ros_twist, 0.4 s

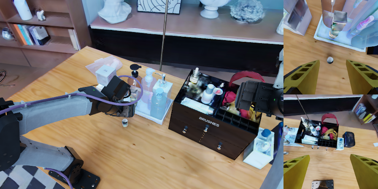R 260 -272 391, 70 -5 -71, 0 -100 7, 93. L 292 160 115, 58 1 -82, 21 -97 13, 59. Camera -110 -101 705, 63 27 -72, 40 -92 0

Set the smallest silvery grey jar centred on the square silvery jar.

right_twist: {linear: {x: 0.000, y: 0.000, z: 0.000}, angular: {x: 0.00, y: 0.00, z: 0.00}}
right_gripper: {position: 0.093}
left_twist: {linear: {x: 0.013, y: 0.005, z: -0.080}, angular: {x: 0.11, y: 0.19, z: 0.03}}
left_gripper: {position: 0.059}
